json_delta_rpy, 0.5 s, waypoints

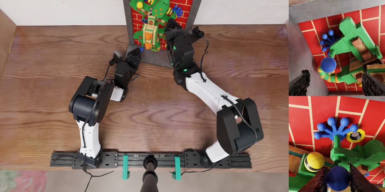R 513 -84 296, 99 11 -5, -3 -17 -98, 23. L 500 65 105, 93 -34 -16, 7 -26 96, 57. Camera 0 21 873, 34 1 -94, 0 -100 -1

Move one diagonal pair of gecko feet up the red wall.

{"right": {"position": {"x": 0.0, "y": -0.2, "z": 0.1}, "rotation": {"roll": 0.0, "pitch": -0.1, "yaw": 0.0}, "grip": 0.13}, "left": {"position": {"x": 20.9, "y": -15.4, "z": -14.0}, "rotation": {"roll": -2.3, "pitch": 1.2, "yaw": 0.7}, "grip": 0.62}}
